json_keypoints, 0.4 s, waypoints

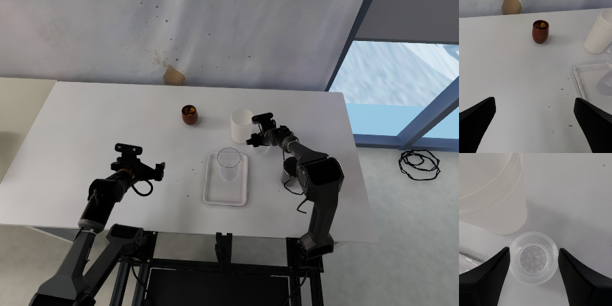R 443 -143 74, 51 18 -84, 33 -94 0, 61. L 224 258 218, 72 -11 -69, -15 -99 0, 99. Camera -154 -34 964, 50 2 -87, 5 -100 0
{"right": {"points": [382.0, -164.0, 175.0, 429.4, -104.6, 73.8, 456.3, -180.6, 73.9]}, "left": {"points": [137.2, 271.3, 300.5, 214.5, 198.9, 218.4, 232.6, 317.0, 218.2]}}

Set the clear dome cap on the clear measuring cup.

{"right": {"points": [383.3, -163.2, 175.0, 436.0, -114.2, 74.7, 454.8, -169.4, 74.5]}, "left": {"points": [137.2, 271.1, 300.6, 214.5, 198.7, 218.4, 232.6, 316.8, 218.3]}}
